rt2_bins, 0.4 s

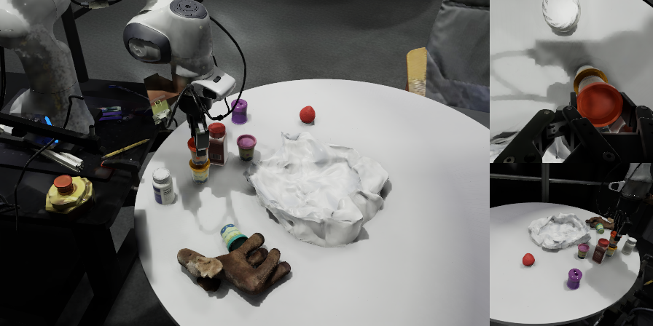R 368 -38 110, 0 0 -100, -51 86 0, 51. Camera 701 -905 906, -18 71 -68, 97 25 0

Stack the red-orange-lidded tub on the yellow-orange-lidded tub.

0 128 128 124 128 128 128 223
